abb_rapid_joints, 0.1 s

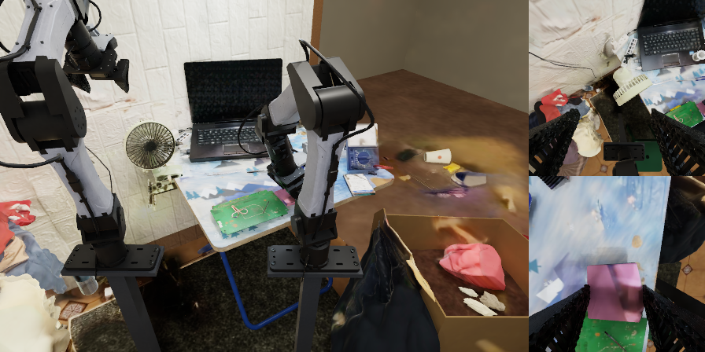R joints 21 86 44 -46 17 78, 228 -194 32, 11 -27 -96, -85 -53 5, 70. L joints 11 77 99 -84 6 10, 275 270 317, 47 0 -88, 0 -100 0, 94. Camera -518 -122 625, 81 1 -59, 1 -100 0
T_ROB_R: MoveAbsJ [21.1,86.3,43.5,-46.5,16.8,78.3], vmax, fine, tool0;
T_ROB_R: g_MoveTo 69.9;
T_ROB_L: MoveAbsJ [11.4,76.9,99.2,-84.3,5.7,9.9], vmax, fine, tool0;
T_ROB_L: g_MoveTo 94.0;

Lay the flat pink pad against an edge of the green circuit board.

T_ROB_R: MoveAbsJ [20.5,85.6,41.3,-43.1,19.4,80.8], vmax, fine, tool0;
T_ROB_R: g_MoveTo 66.0;
